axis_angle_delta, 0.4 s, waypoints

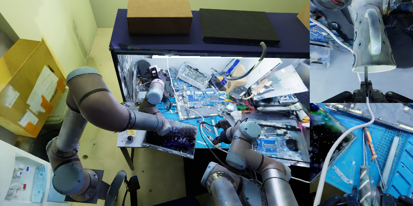R 285 -314 65, 21 12 -97, 51 -86 0, 35. L 672 33 187, 93 -8 -37, 11 99 6, 6. Camera -85 32 992, 54 3 -84, 8 -100 2

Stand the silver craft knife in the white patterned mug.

right position: 0.0 0.0 0.0; gripper: 3.5
left position: 1.7 -0.3 -2.8; rotation: 0.16 0.98 0.09 5.6; gripper: 0.0
